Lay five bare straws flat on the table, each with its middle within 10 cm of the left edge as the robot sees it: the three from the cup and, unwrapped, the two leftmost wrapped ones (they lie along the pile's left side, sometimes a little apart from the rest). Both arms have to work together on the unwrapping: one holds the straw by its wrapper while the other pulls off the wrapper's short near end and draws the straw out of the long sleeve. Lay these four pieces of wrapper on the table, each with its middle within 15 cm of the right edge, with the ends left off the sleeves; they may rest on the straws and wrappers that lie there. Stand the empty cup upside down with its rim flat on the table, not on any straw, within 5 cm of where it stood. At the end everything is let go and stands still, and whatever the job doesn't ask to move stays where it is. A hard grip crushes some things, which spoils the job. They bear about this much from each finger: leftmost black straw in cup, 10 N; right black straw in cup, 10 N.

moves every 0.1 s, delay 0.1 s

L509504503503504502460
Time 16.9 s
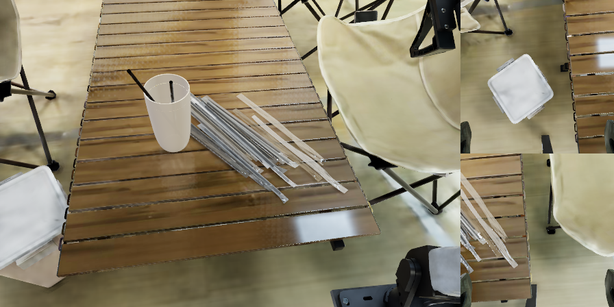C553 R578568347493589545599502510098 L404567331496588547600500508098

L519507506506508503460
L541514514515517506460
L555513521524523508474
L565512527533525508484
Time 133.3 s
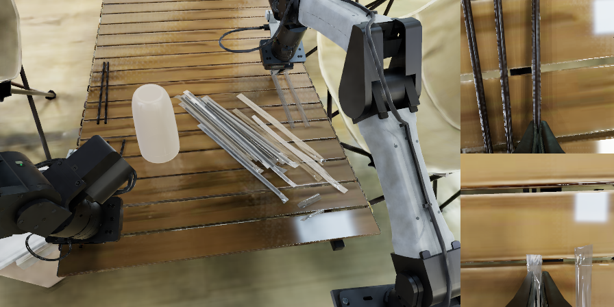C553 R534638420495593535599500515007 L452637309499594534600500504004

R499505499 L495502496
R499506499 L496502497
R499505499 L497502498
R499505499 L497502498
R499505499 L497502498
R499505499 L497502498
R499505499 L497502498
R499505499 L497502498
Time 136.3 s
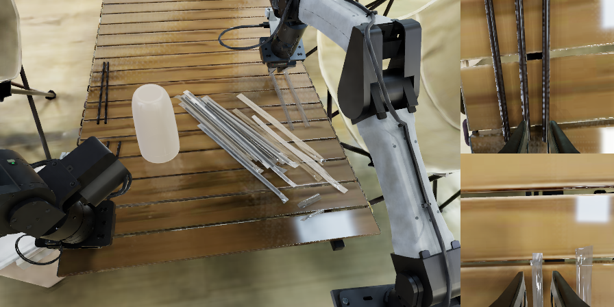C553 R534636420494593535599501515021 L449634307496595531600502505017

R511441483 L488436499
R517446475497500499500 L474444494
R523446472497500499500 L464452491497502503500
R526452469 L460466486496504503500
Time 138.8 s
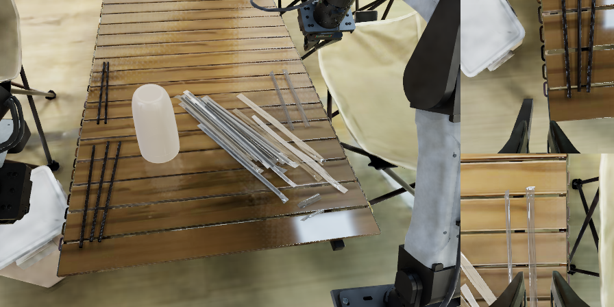C553 R548607404494593536599500516021 L431608303495595530600503507017

R500505497 L505491506504502498500
R500505497 L505490506504502498500
R500505497 L505491506504502498500
R500505497 L504491505503502498500
R500503498 L504493505503502498500
L504493505503502498500
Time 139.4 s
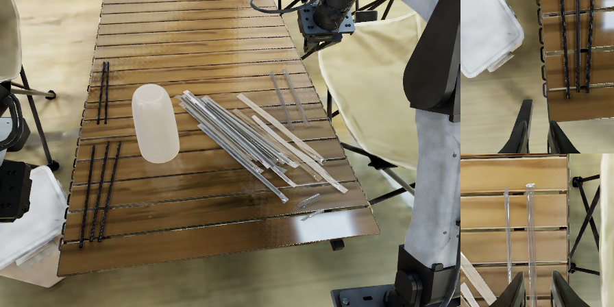C553 R548608403494594534599500516021 L431607303496595530600502507017

L504493504503502498500
L505493504503502498500
L505493504503502498500
L504493504503502498500
L504493504503502498500
L504493504503502498500
L504493504503502498500
L504493504503502498500
L504493504503502498500
L504493504503502498500
L504493504503502498500
L504494504502502498500
L503496503
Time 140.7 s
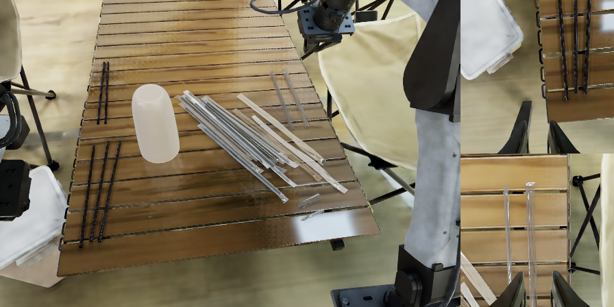C553 R548608403494594534599500516021 L431606304497595532600501506017

L503498502
L502500502
L502500502
L501500502
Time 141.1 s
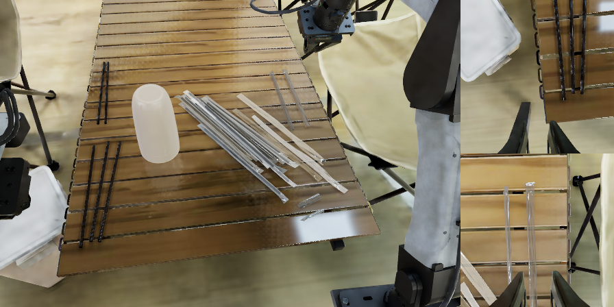C553 R548608403494594534599500516021 L432606304498595532600501505017

L501500502
L501500502
L501500502
L501500502
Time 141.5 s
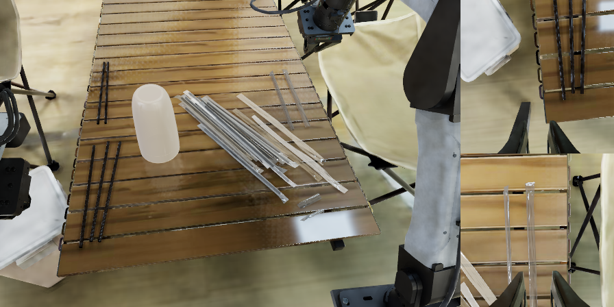C553 R548608403494594534599500516021 L432606304498595532600501505017

L501500502
L501500502
L501499502
hold
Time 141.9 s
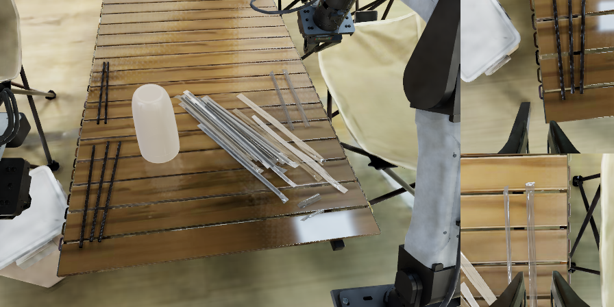C553 R548608403494594534599500516021 L432606304498595532600500505017

hold
hold
hold
hold
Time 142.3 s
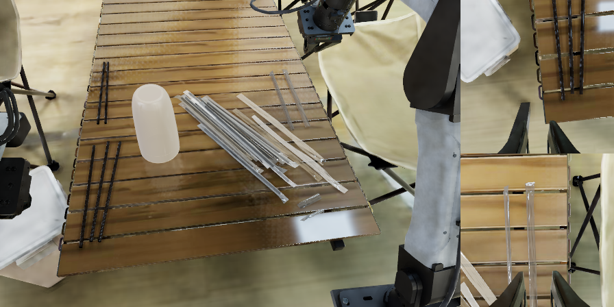C553 R548608403494594534599500516021 L432606304498595532600500505017

done
